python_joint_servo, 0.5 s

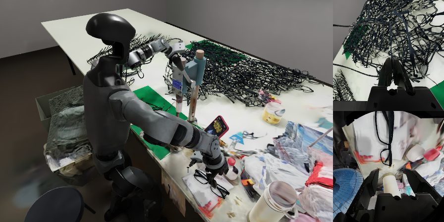R joints 74 -102 -48 -7 -7 2 37, 181 -401 78, 21 -29 -93, 97 18 17, 59. L joints -89 37 -24 55 13 36 -49, 489 209 183, 72 -13 -68, -56 -69 -46, 3. Camera -157 -570 665, 43 62 -65, 82 -57 0
right.servo_j([1.291, -1.787, -0.834, -0.118, -0.117, 0.026, 0.638])
right.gripper.move(0.059)
left.servo_j([-1.553, 0.652, -0.424, 0.967, 0.220, 0.621, -0.857])
left.gripper.move(0.003)

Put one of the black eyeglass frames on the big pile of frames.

right.gripper.move(0.060)
left.servo_j([-1.509, 0.641, -0.411, 0.966, 0.218, 0.599, -0.825])
left.gripper.move(0.000)
